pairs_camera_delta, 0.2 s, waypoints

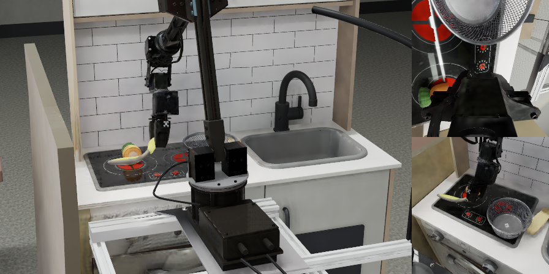R -90 8 1433, 2 100 -1, 31 -2 -95, 29. Camera 577, 0 -93 -36

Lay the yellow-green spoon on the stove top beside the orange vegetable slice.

position x=-2 y=+8 z=+3 rotation rx=-0.6 ry=+1.2 rz=+0.6 grip=-29
